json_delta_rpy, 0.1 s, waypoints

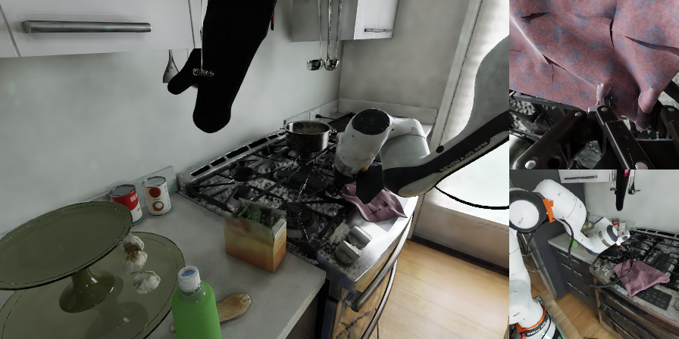R 625 -135 69, 38 -43 -82, 16 90 -40, 35. Camera 277 553 504, 66 -61 -44, -69 -72 -3

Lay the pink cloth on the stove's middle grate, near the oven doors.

{"arm": {"position": {"x": 12.5, "y": -1.8, "z": 20.2}, "rotation": {"roll": 0.1, "pitch": 0.0, "yaw": -0.7}, "grip": 0.00}}
